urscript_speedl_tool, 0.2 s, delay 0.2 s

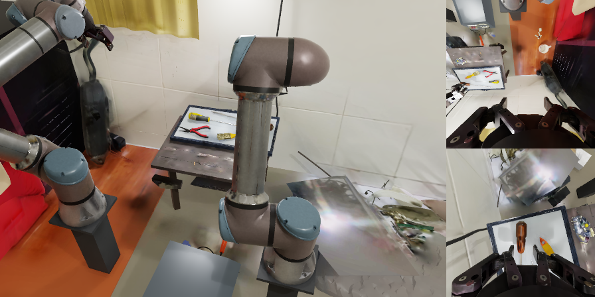R 146 864 1200, -1 100 -1, -47 -1 -88, 48. L -426 516 1131, 14 89 44, -96 1 29, 87. Camera 938, 0 65 76, 100 0 0

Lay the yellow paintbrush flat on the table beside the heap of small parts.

speedl(in_tool([0.000, 0.000, 0.000, 0.00, 0.00, 0.00]), a=5) # right
rq_move(114) # right
speedl(in_tool([0.000, 0.000, 0.000, 0.00, 0.00, 0.00]), a=5) # left
rq_move(0) # left
